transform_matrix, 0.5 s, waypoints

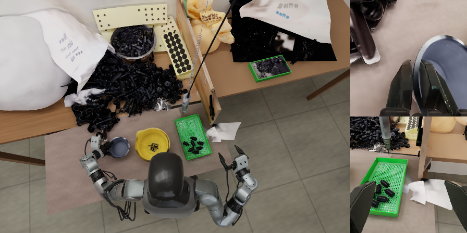R 173 -273 194, 87 40 -29, 41 -91 -3, 82. L 236 332 49, 68 -42 -60, -24 -90 37, 8. Camera 18 -8 1108, 34 -1 -94, 1 -100 1
right matrix: 0.273 0.405 0.872 0.173 0.090 -0.914 0.396 -0.273 0.958 -0.029 -0.286 0.194; gripper: 0.082
left matrix: 0.698 -0.238 0.675 0.236 0.104 -0.899 -0.425 0.332 0.708 0.367 -0.603 0.049; gripper: 0.008

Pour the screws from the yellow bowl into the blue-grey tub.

right matrix: 0.273 0.405 0.872 0.186 0.090 -0.914 0.396 -0.227 0.958 -0.029 -0.286 0.179; gripper: 0.044
left matrix: 0.713 -0.223 0.665 0.232 0.103 -0.905 -0.414 0.334 0.694 0.363 -0.622 0.044; gripper: 0.040
